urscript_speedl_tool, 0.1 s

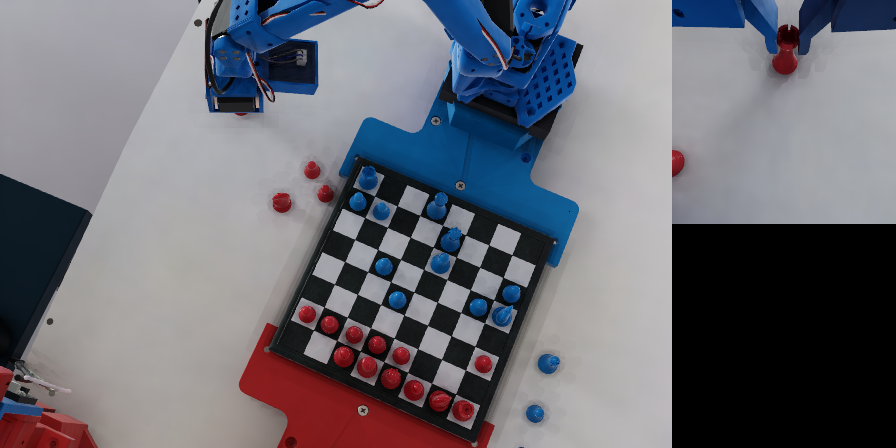R -88 698 299, -6 100 -3, 1 3 100, 9. Camera 725, 0 97 26, 100 0 0

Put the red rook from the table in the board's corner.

speedl(in_tool([0.004, 0.001, -0.002, 0.00, 0.05, 0.00]), a=5)
rq_move(255)
